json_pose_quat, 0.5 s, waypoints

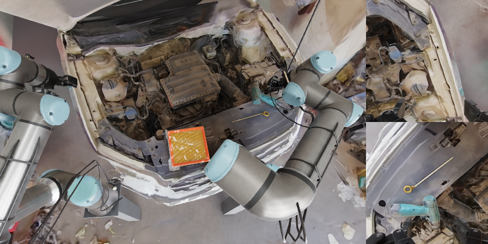R 394 -489 302, 38 1 -93, 37 91 17, 70. L 380 456 417, 48 2 -88, -4 100 0, 87. Camera -192 -3 1046, 51 -3 -86, -6 -100 0
{"right": {"position": [0.394, -0.489, 0.302], "rotation": [0.187, 0.202, 0.960, 0.047], "gripper": 0.070}, "left": {"position": [0.380, 0.456, 0.417], "rotation": [0.245, -0.020, 0.969, 0.006], "gripper": 0.087}}

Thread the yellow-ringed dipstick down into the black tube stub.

{"right": {"position": [0.433, -0.561, 0.061], "rotation": [0.071, 0.519, 0.849, 0.070], "gripper": 0.047}}
